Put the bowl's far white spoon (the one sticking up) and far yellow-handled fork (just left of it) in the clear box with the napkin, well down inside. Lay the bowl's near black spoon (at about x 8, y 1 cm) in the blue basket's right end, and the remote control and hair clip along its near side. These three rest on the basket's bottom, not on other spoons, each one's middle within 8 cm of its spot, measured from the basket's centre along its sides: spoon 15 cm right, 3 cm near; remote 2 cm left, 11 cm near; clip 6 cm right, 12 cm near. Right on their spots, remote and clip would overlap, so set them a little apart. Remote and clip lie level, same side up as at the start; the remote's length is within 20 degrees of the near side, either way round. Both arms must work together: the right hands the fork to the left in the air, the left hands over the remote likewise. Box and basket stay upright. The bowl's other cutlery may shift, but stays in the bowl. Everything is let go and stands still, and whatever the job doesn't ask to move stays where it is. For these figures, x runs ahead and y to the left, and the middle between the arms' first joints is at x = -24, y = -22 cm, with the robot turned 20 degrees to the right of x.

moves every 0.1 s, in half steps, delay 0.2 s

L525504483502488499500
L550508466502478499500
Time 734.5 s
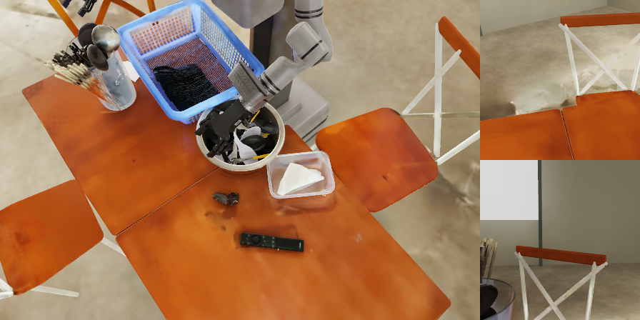C564 R365677468448527419416498554066e460668543 L477678346430559461453502588066e547665416

L556510461502476499500
L556512461504476499500
L559512459504474499500e525498506
L557512463503476498500e527498505
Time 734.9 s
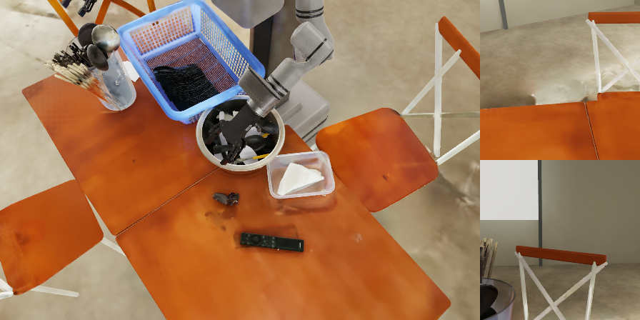C564 R365677468448527419416498554066e460668543 L487679339437560451439501580066e549665417

L557516463502476496500
L560520460503474498500
L557522463503476500500
L557526465503474500492
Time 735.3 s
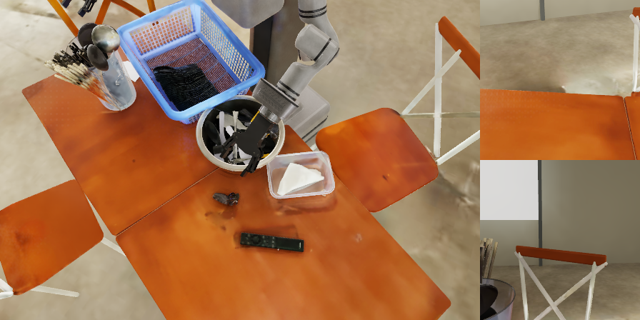C564 R365677468448527419416498554066e460668543 L499682331448562442426500567066e551665418

L557532465504472499492e508502514
L549530472503476498494e513500510
L549534472502476496484
L552540469503472498484
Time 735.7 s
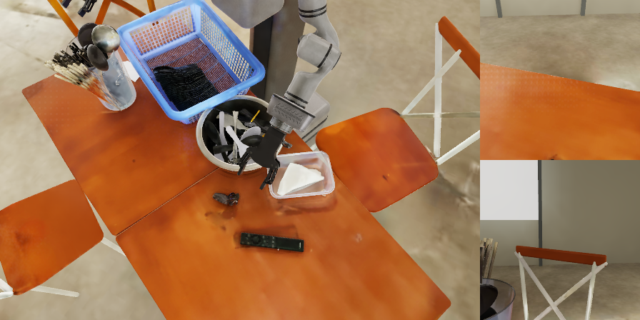C564 R365677468448527419416498554066e460668543 L510688324459564435415499553060e551666420

L539536479504478499490
L537534479503480500483
L545542472503474500484e502502506
L541542475504476499490e508500504
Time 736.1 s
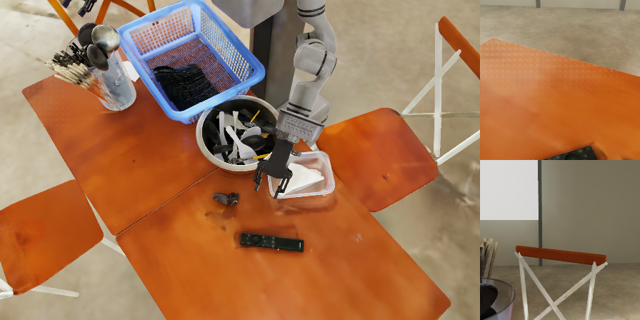C564 R365677468448527419416498554066e460668543 L519695319471566430407499537040e550667422

L544540475502478496483
L547540473500476497484
L537542479503478500489e502498496
L520524487502488499500e518494494
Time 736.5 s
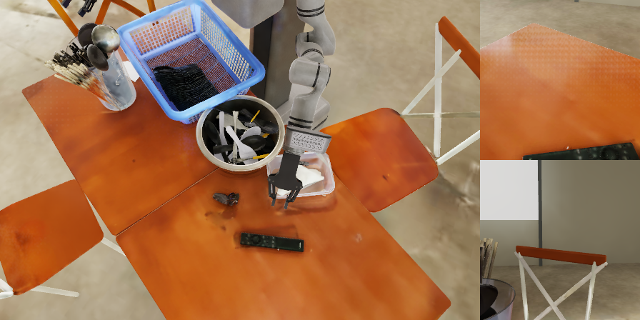C564 R365677468448527419416498554066e460668543 L529704313485567428402499520018e550667422

L524516486500492497484
L527518486502488499484
L524520489502488499493
L514514489499492498500e515494490
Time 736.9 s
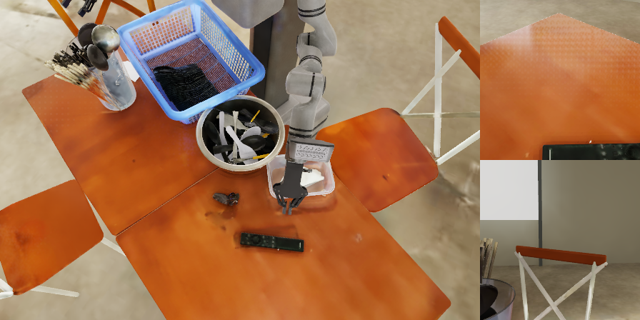C564 R365677468448527419416498554066e460668543 L534710311492569428401499510000e551667421

L512514493502492499500e524492491
L518508491500494497500
L514506492
L508508494500496500500
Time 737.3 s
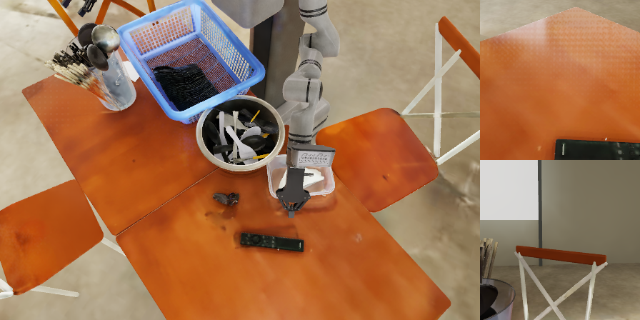C564 R365677468448527419416498554066e460668543 L536712309497569428400500504000e552666420

L511508494500494500500
L509506493500494500500e521490488
L503504498e523490490
L510498497
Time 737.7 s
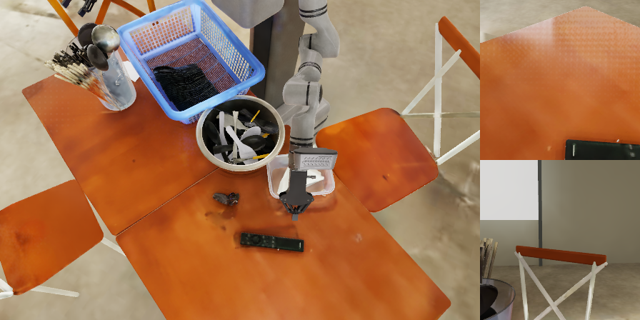C564 R365677468448527419416498554066e460668543 L537714308498570428400498501000e553666419

L504500499
hold
hold
hold
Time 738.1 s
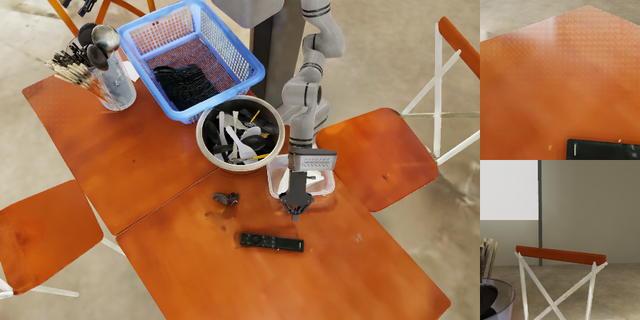C564 R365677468448527419416498554066e460668543 L538714308499569428400499501000e555665418

L503502495
L501502489
L499502486
L496500485e514488482
L499500486e518488481
L503500485
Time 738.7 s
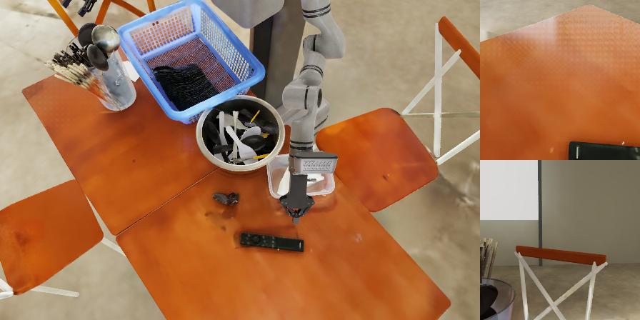C564 R365677468448527419416498554066e460668543 L538715306499570428400499500000e556664416

L503502485
L496502485
L496500485
L497500487
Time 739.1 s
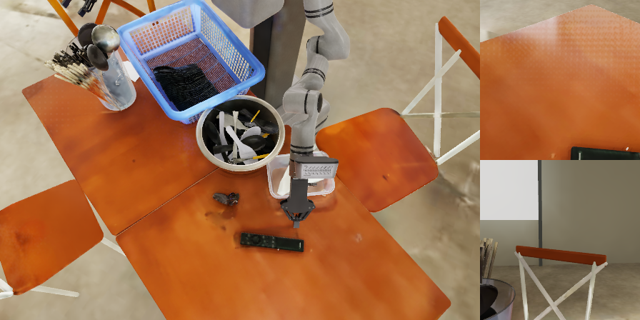C564 R365677468448527419416498554066e460668543 L539716303500570428400500500000e557662414

L498500484e512486480
L498500484e514484479
L503498485
L502502486
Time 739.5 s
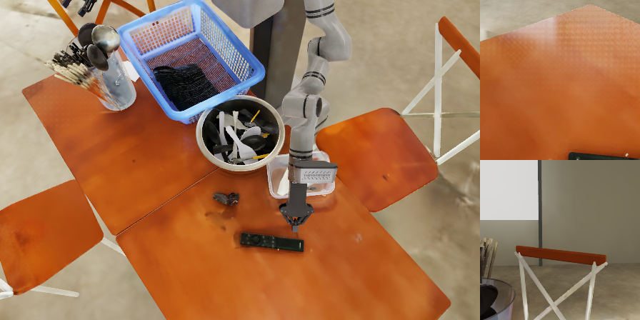C564 R365677468448527419416498554066e460668543 L538717300499569428400500501000e558660411

L496502485
L496500485
L496500485
L496502485e508484481
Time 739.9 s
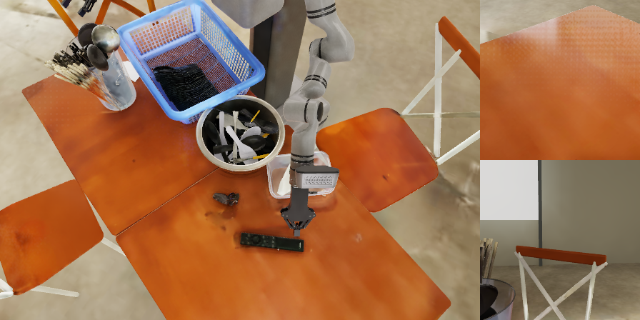C564 R365677468448527419416498554066e460668543 L539718298500570428400500500000e558659408

L498500484e511482479
L502498483
L499500486
L494502487
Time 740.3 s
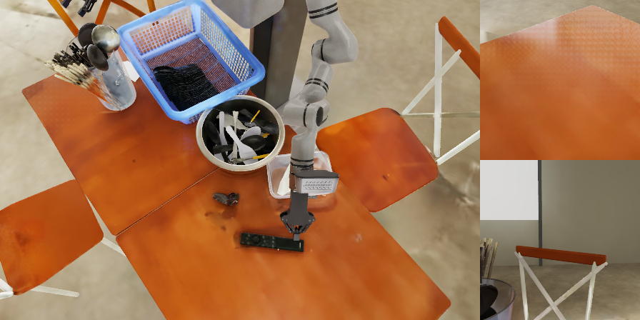C564 R365677468448527419416498554066e460668543 L539718295500569428400500500000e559657405

L496500485
L496500485
L496500485e502484480
L496500485e504482479
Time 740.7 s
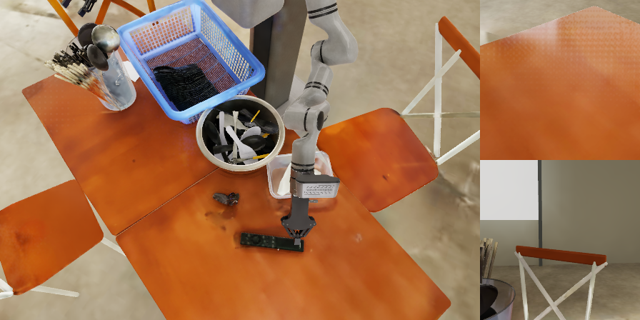C564 R365677468448527419416498554066e460668543 L539719293500569428400500500000e558655403

L499498483
L498500484
L496502485
L496500485
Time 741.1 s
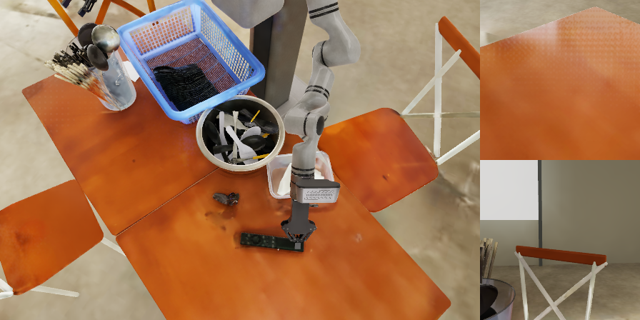C564 R365677468448527419416498554066e460668543 L539720290500570428400500500000e558653400

L494502487
L494502487499502498500
L496504488e496484482
L494504487e497482480
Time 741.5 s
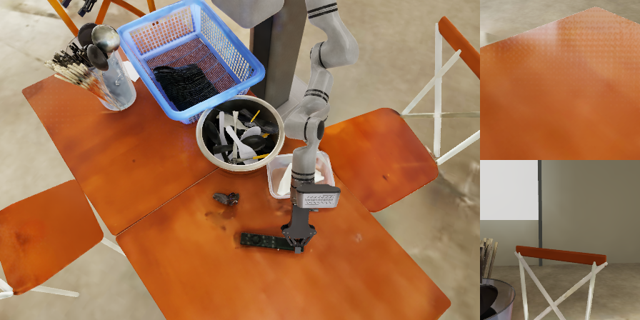C564 R365677468448527419416498554066e460668543 L539721288500569428400500500000e556651397

L500500484
L498500484
L496504485
L495500491
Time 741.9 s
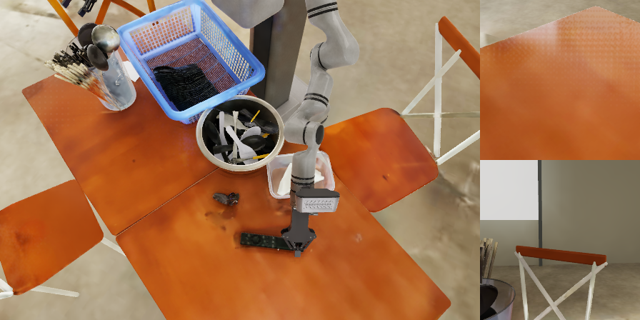C564 R365677468448527419416498554066e460668543 L539723285500569428400501501000e555649395

L493502495
L495508497
L495512497
L493512498
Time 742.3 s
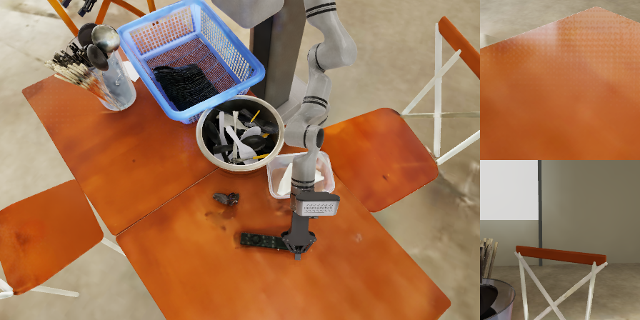C564 R365677468448527419416498554066e460668543 L539724284500569428400501501000e553648393

L494512499
L493514501
L493514501
L493512501
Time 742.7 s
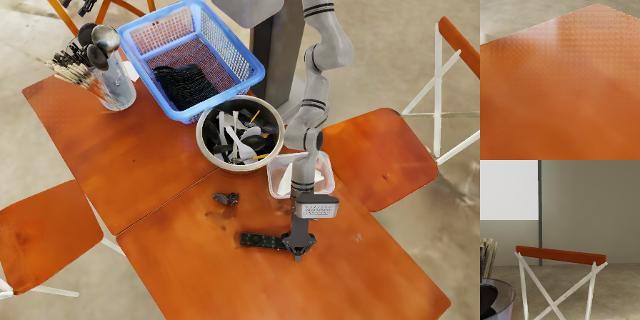C564 R365677468448527419416498554066e460668543 L539726284500569428400501501000e551648392

L493510501
L493512501
L493512501
L493510501
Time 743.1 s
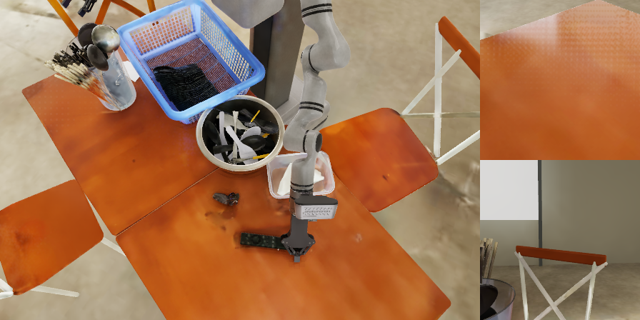C564 R365677468448527419416498554066e460668543 L539729284500569428400501501000e549648392

L493510501
L496514501
L500500500500500500500
L500500500500500500500
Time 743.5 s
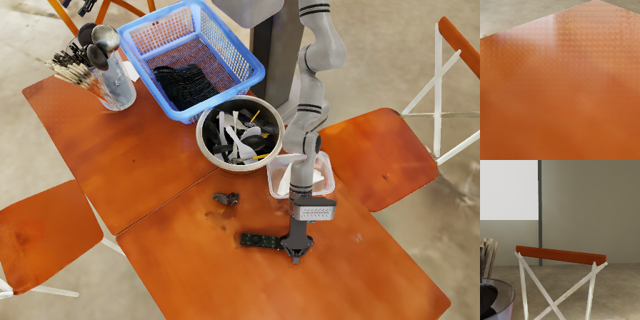C564 R365677468448527419416498554066e460668543 L539729282499568427400501502000e547647391

hold
hold
hold
hold
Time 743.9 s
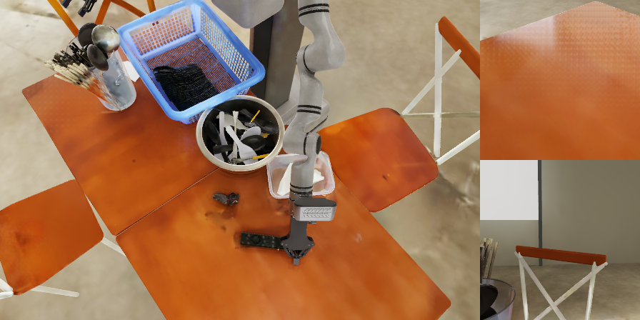C564 R365677468448527419416498554066e460668543 L539729282499568426400501502000e547647390

L500498513508502501500
L500496526517502499500
L510498533522500498500
L510498535524502499500
L509500541526502500500
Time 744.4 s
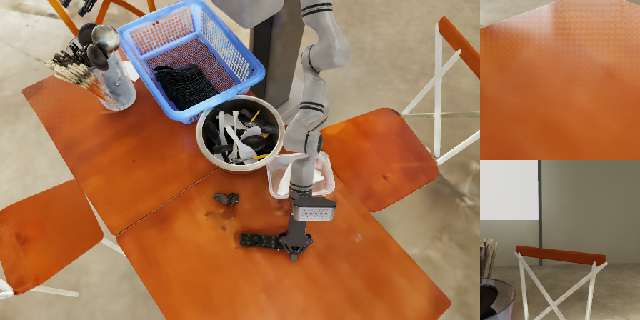C564 R365677468448527419416498554066e460668543 L538729287498575434400501504000e550646390

L508500542527500502500
L505500542528500500500
L500496538528502500500
L493494536516506500500
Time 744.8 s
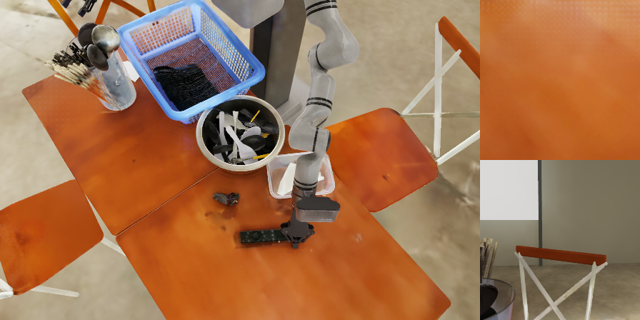C564 R365677468448527419416498554066e460668543 L540730296498587451400501506000e553642389

L490494536506508501500
L501504543504512499500
L503508546506510498500
L496504544504510499500
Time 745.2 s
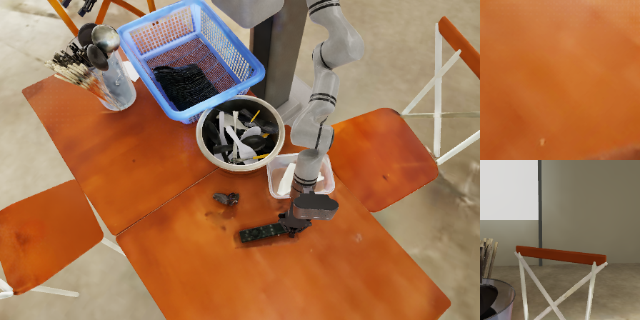C564 R365677468448527419416498554066e460668543 L537729304495590458401500512000e557641389

L495504545504512499500
L501484524502520499514
L502464503500528500511
L495458491498528501522
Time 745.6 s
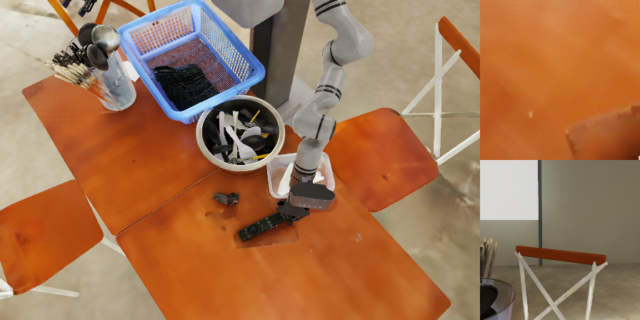C564 R365677468448527419416498554066e460668543 L536728312490592461403500524002e563643393

L485468494498524501514
L476478501498522501523
L470480504498524501517
L468482505498522501524
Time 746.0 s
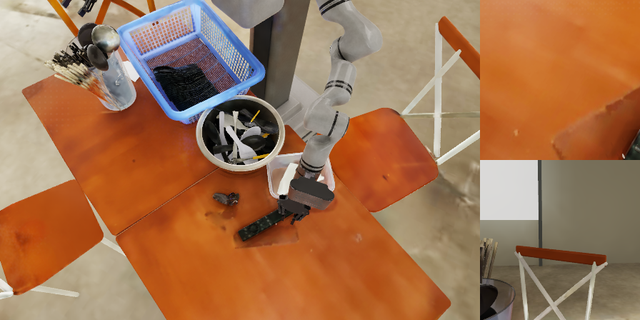C564 R365677468448527419416498554066e460668543 L533722311483591463410500543028e566640392

L474484503498516501516
L478488502498514501510
L487492500498508501500
L489492499498506501516
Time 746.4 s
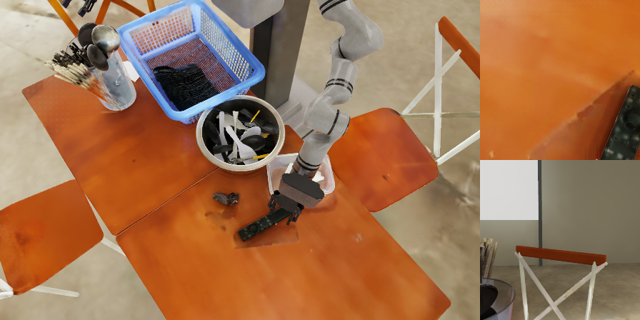C564 R365677468448527419416498554066e460668543 L527720313477591466417500555050e565639391

L487492500498508501515
L487490500498508501510
L487490500498508501500
L486490498498508501500
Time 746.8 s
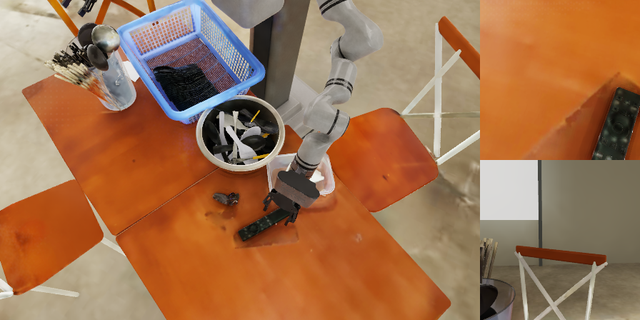C564 R365677468448527419416498554066e460668543 L525719313475591467420500559064e565639391

L489492499500506500500
L494494499
L498496497
hold
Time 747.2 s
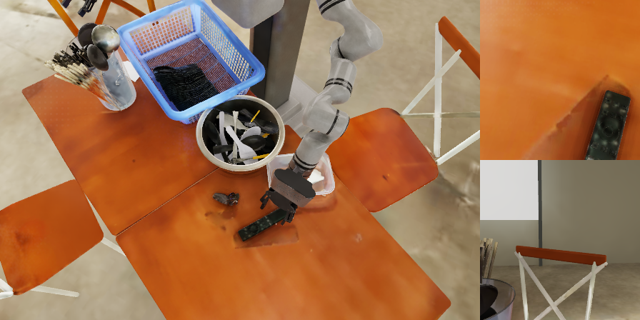C564 R365677468448527419416498554066e460668543 L523718314474591468422500563064e565638390

hold
hold
hold
hold
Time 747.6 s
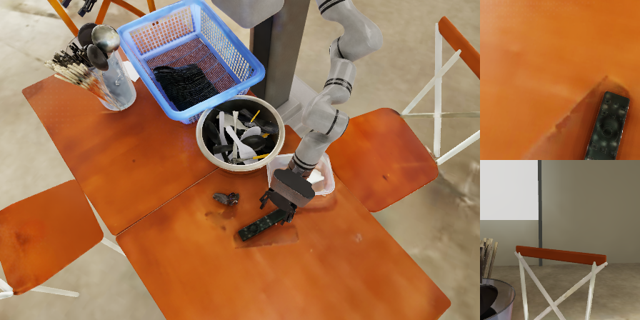C564 R365677468448527419416498554066e460668543 L523718313474591468422500563064e564638390

hold
L498504497498502501500
L495508494
L492512496500502500500
L489510496497504500500
L490512497
L495514497499504498500
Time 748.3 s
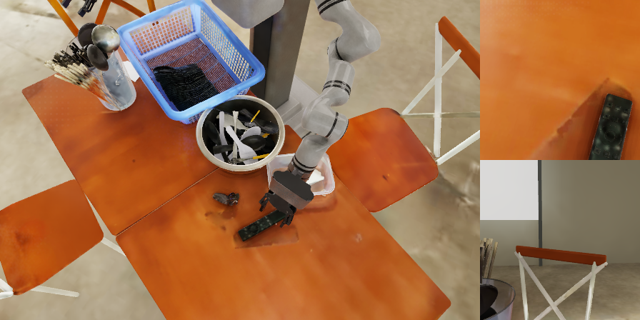C564 R365677468448527419416498554066e460668543 L522719312473590467424501565064e563638389

L493512495
L492510496
L494512499
L497514502
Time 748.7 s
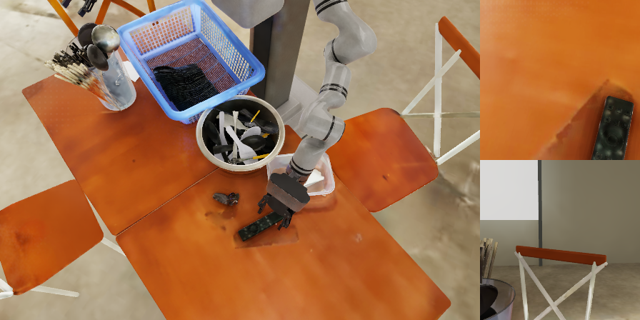C564 R365677468448527419416498554066e460668543 L521721311473590466425502566064e561639389

L497514502
L496516501
L497516502
L497514502
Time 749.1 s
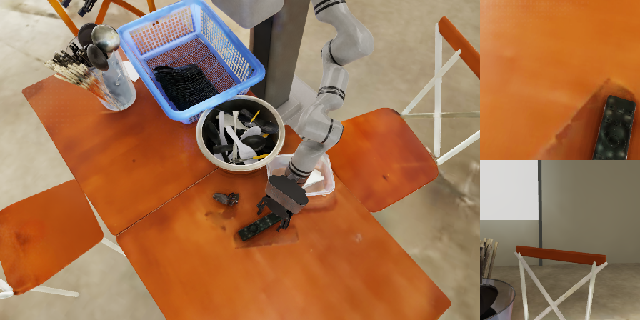C564 R365677468448527419416498554066e460668543 L521724310473590466425503566064e560640389

L497514502
L497512502
L497512502
L498514501
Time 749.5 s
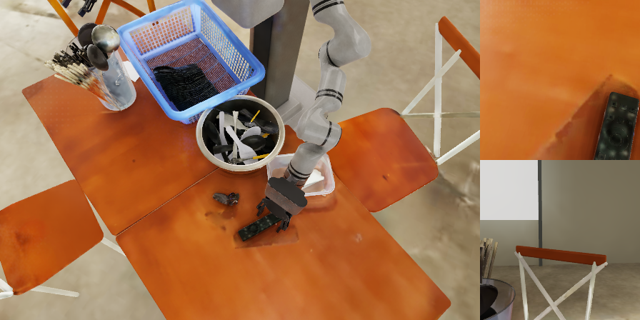C564 R365677468448527419416498554066e460668543 L521726310473590466425502566064e558640389

L497514502
L497512502
L497512502
L496512501
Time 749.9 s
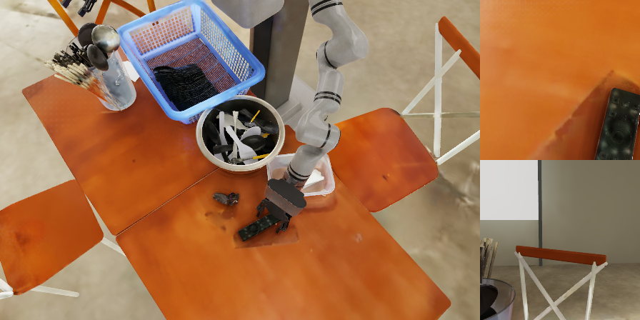C564 R365677468448527419416498554066e460668543 L521729310473590466425503566064e557641389

L500500500
L500500500500500500500
hold
hold
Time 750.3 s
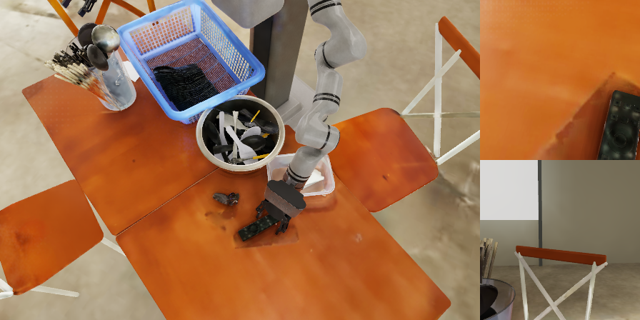C564 R365677468448527419416498554066e460668543 L521729310473590466425502566065e556641388

hold
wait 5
L500498500
L500498500500500500460
L500500500500500500460
